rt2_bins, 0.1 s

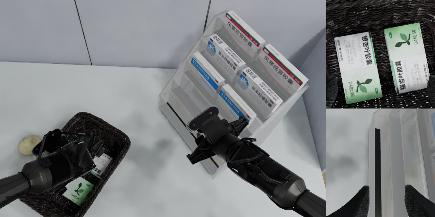R 313 -147 209, 63 18 -76, 54 -80 26, 40. L 240 195 137, 26 24 -93, 76 -65 4, 99. Camera -20 -7 897, 50 -3 -86, 1 -100 4

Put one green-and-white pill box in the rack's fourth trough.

0 128 128 128 128 128 128 151 125 130 127 128 129 132 2
